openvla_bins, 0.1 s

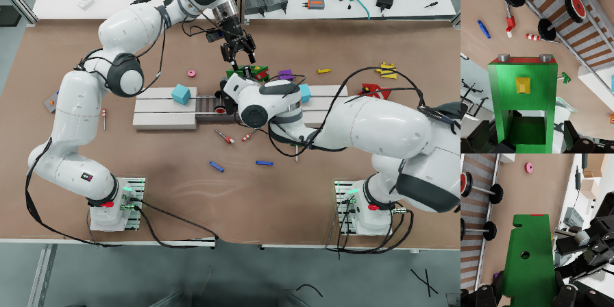R 69 -279 1020, 2 -52 86, -21 -84 -50, 61. L 58 -331 1042, 37 88 29, 72 -47 50, 88. Camera 1157, -2 -36 -93

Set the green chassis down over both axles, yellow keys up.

128 128 128 128 128 128 61 129 129 128 128 128 128 255
